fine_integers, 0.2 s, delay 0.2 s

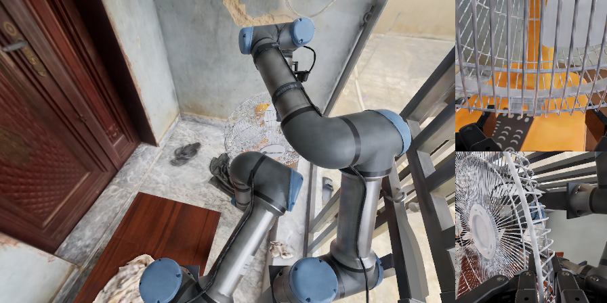R 526 -176 584, -61 -2 -79, -79 4 61, 15. L 575 -177 181, 93 2 -36, 2 -100 0, 88. Camera -103 27 1153, 63 0 -77, 0 -100 0
52581,-17558,58412,17972,-18577,-5915,1490,57463,-17733,18126,-25791,-348,-17759,8759

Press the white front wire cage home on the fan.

52660,-17571,58297,17990,-18569,-5894,33,57636,-17692,18376,-25784,-383,-17803,8760
